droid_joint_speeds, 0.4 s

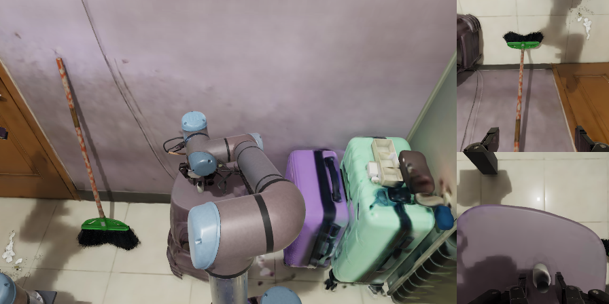R joints 106 -81 109 -117 -90 17, 453 -131 651, 0 0 -100, 1 100 0, 36. L joints 71 -127 111 -103 -81 -14, 375 454 953, 52 -2 -85, 2 100 0, 88. Camera -296 -270 1717, 64 3 -77, 5 -100 0

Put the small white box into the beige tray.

[-0.30, -0.20, -0.02, 0.22, 0.00, -0.30, 0.59, 0.00, 0.00, 0.00, 0.00, 0.00, 0.00, 0.00]
